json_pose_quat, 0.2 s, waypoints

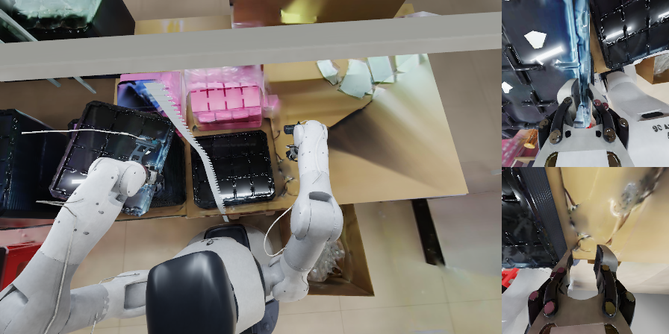R 449 -349 157, -3 4 -100, 4 -100 -4, 38. L 370 183 359, 23 1 -97, -31 -95 -8, 14. Camera 180 -138 1145, 24 -1 -97, -7 -100 0
{"right": {"position": [0.449, -0.349, 0.157], "rotation": [0.020, -0.999, -0.023, 0.016], "gripper": 0.038}, "left": {"position": [0.370, 0.183, 0.359], "rotation": [0.023, -0.981, 0.159, -0.112], "gripper": 0.014}}

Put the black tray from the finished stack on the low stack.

{"right": {"rotation": [0.020, -0.999, -0.023, 0.015], "gripper": 0.039}, "left": {"position": [0.353, 0.141, 0.360], "rotation": [0.016, -0.970, 0.217, -0.107], "gripper": 0.000}}
